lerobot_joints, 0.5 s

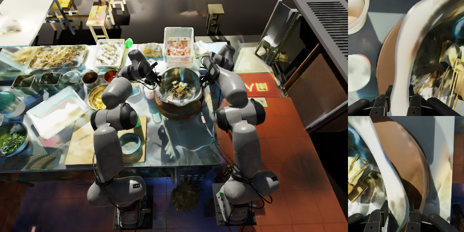R joints 14 47 -19 -67 35 107 -9, 744 -194 187, -3 33 -94, -6 -94 -33, 35. L joints 8 50 -22 -68 -4 119 -2, 766 149 174, 4 -35 -94, -5 -94 34, 30. Camera -122 49 1249, 50 -1 -87, -3 -100 0
{"right_j1.pos": 14.3, "right_j2.pos": 47.0, "right_j3.pos": -18.7, "right_j4.pos": -67.4, "right_j5.pos": 35.0, "right_j6.pos": 107.1, "right_j7.pos": -9.0, "right_grip.pos": 40, "left_j1.pos": 8.2, "left_j2.pos": 49.5, "left_j3.pos": -21.7, "left_j4.pos": -67.9, "left_j5.pos": -4.1, "left_j6.pos": 119.3, "left_j7.pos": -1.8, "left_grip.pos": 33}

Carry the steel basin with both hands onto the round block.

{"right_j1.pos": 14.1, "right_j2.pos": 46.0, "right_j3.pos": -18.5, "right_j4.pos": -70.4, "right_j5.pos": 35.6, "right_j6.pos": 108.7, "right_j7.pos": -10.1, "right_grip.pos": 0, "left_j1.pos": 8.6, "left_j2.pos": 48.0, "left_j3.pos": -21.9, "left_j4.pos": -70.9, "left_j5.pos": -4.4, "left_j6.pos": 120.4, "left_j7.pos": -2.0, "left_grip.pos": 0}
